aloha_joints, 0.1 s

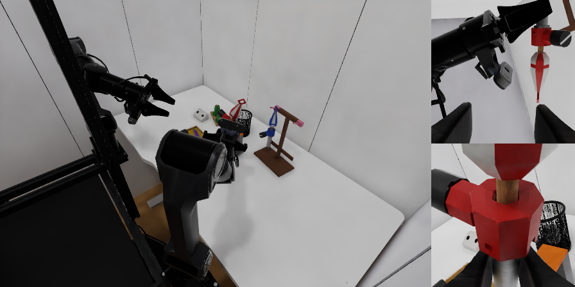R joints 29 92 -29 -21 -56 27, 322 -49 217, 68 73 -8, 68 -66 -30, 18. L joints -86 55 -42 74 39 117, 158 30 326, 63 -70 -33, 77 56 30, 41. Camera -83 -512 696, 46 59 -67, 79 -61 0
[-1.508, 0.958, -0.726, 1.299, 0.685, 2.041, 0.41, 0.504, 1.614, -0.507, -0.367, -0.974, 0.475, 0.18]

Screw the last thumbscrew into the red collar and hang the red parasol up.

[-1.513, 0.951, -0.726, 1.285, 0.693, 2.051, 0.41, 0.516, 1.652, -0.515, -0.209, -0.919, 0.372, 0.00]
